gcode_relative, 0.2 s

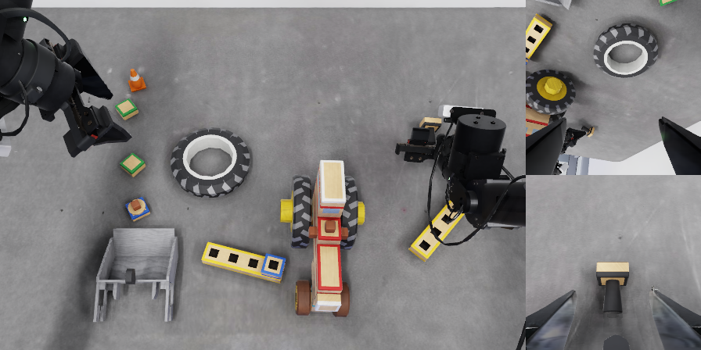R 487 -310 44, 84 -8 -53, -9 -100 0, 58. L 361 189 251, 24 -46 -86, 88 47 -1, 74. Camera -3 2 716, 51 0 -86, 1 -100 1

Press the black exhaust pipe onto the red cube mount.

T1 G91 G1 X-0.7 Y0.8 Z0.5 A0.0 B0.0 C0.0 S57.7
T2 G91 G1 X0.0 Y0.0 Z0.0 A0.0 B0.0 C0.0 S74.7
